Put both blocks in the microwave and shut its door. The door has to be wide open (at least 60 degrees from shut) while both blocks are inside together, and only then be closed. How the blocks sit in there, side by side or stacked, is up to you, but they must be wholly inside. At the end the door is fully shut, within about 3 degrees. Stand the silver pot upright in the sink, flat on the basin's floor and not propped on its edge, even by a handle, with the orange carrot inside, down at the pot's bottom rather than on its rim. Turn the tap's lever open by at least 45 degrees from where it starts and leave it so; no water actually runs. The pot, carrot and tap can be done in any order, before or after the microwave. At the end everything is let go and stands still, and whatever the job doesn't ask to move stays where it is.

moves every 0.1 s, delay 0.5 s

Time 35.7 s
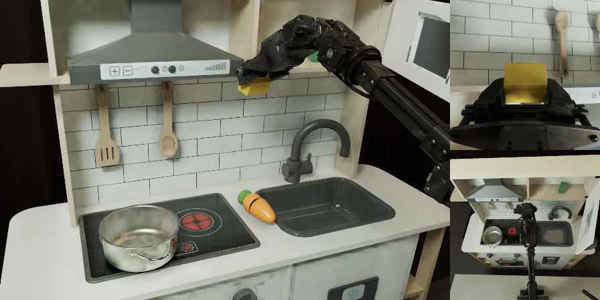C522 R515533416456548575413499450039

R493521542
R496524526
R500515512
R502506505
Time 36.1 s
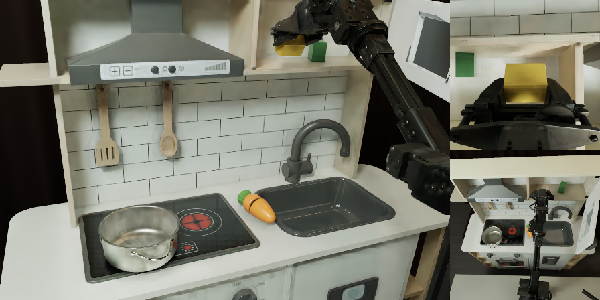C522 R527522433474541587404499472039

R502503502499501500514
R503503501499501500512
R503503501499501500510
R502501501
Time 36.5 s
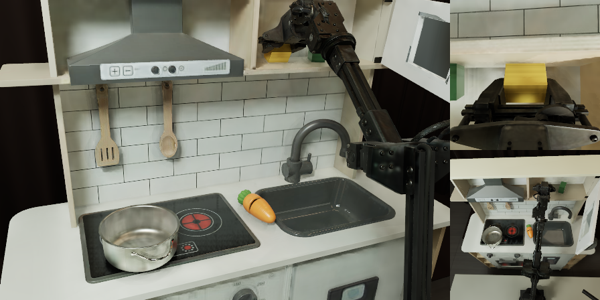C522 R525528447475543587404499473039

R503500501
R502501500
R503500500
R502498499
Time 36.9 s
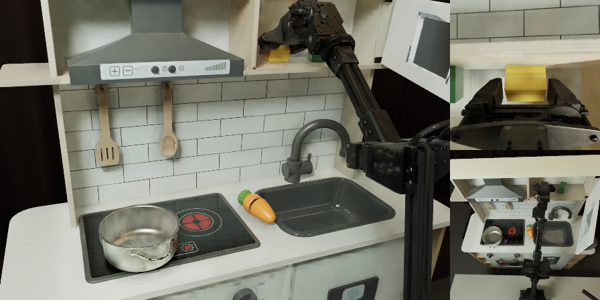C522 R524528448475543587404499473049

hold
hold
hold
hold
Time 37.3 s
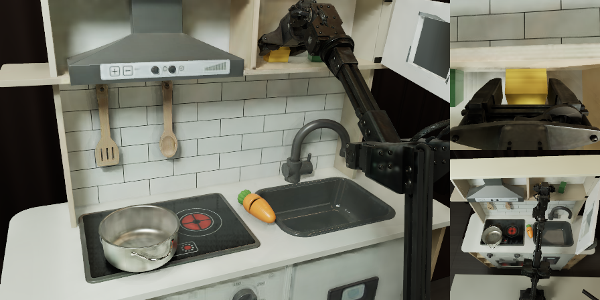C522 R525529448476544587404499474049

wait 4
R503498490
R505494479
R511487461499501500500
R517481447499501500500
R526479439501503500460
R534482436501505500460
R539486436501508500464
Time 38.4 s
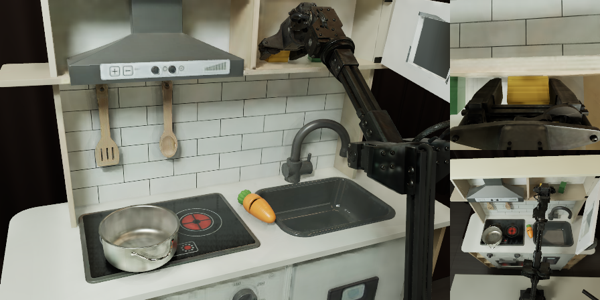C522 R525531447476545586403499474049

R541488439502510500484
R541490440503512500500
R542492439502514500500
R542492439502517499500
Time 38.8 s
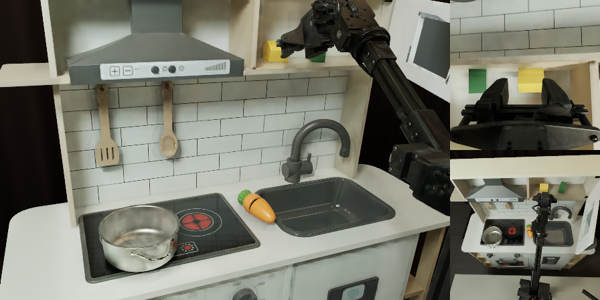C522 R533527428479547586403498477026

R542492440502519499500
R545494445502524500500
R548495452502529500500
R548497462501531499500
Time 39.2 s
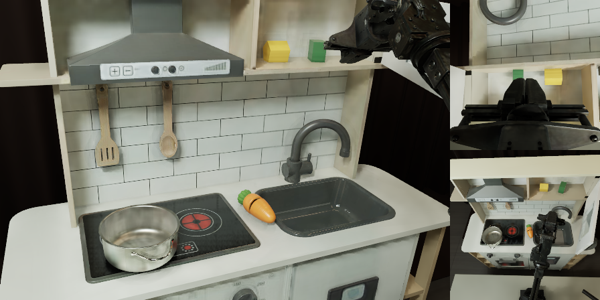C522 R548525406491548587400498490000

R549499469500532499500
R543501489500523500500
R539502505500516500500
R526501515499506500500
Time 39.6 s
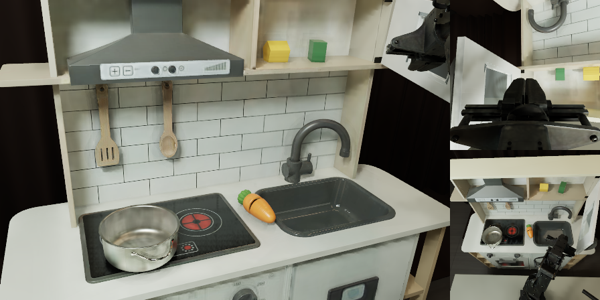C522 R566522384517546587402499519000

R518503524498500500500
R509502516
R503502507
hold
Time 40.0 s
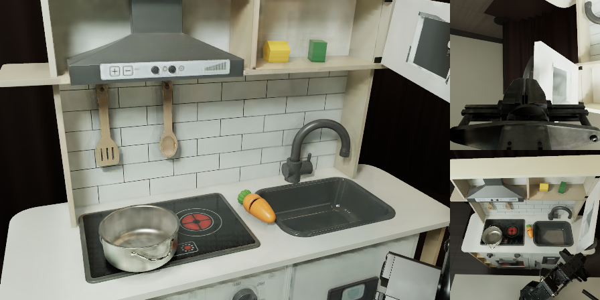C522 R582522375546545576415498553000

R499499501
hold
R499499502
hold
